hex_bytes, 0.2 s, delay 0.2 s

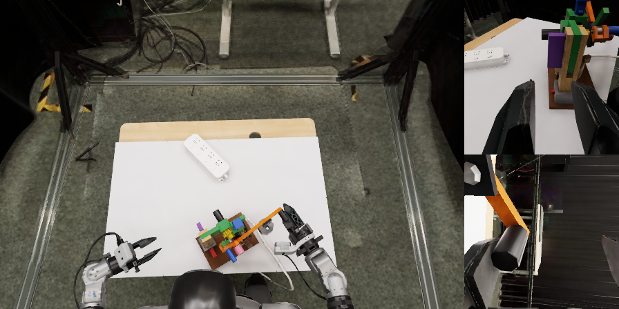R 145 932 209, -50 9 86, -5 -100 8, 80. L -229 978 122, 84 25 49, 50 0 -86, 29. Camera 1196, -1 92 38, 100 1 0

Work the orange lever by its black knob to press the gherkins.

7D86B482B800800800000800800800800800800A4D
